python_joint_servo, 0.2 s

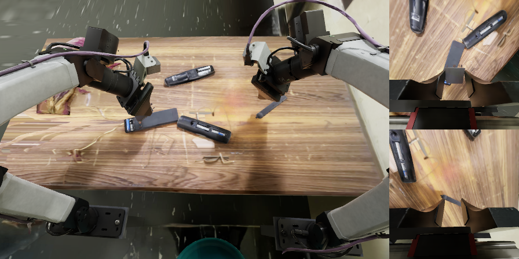R joints 12 103 77 -38 -25 -54, 393 -178 111, 30 49 -82, 93 -34 14, 45. L joints -11 95 66 -39 29 35, 329 179 101, 23 -54 -81, -80 -58 15, 52. Camera 12 -14 628, 42 6 -91, 6 -100 -4
right.servo_j([0.214, 1.795, 1.345, -0.667, -0.431, -0.951])
right.gripper.move(0.045)
left.servo_j([-0.194, 1.663, 1.153, -0.676, 0.502, 0.607])
left.gripper.move(0.052)

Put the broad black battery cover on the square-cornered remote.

right.servo_j([0.250, 1.926, 1.488, -0.954, -0.202, -1.531])
left.servo_j([-0.199, 1.704, 1.180, -0.881, 0.305, 1.041])
left.gripper.move(0.033)
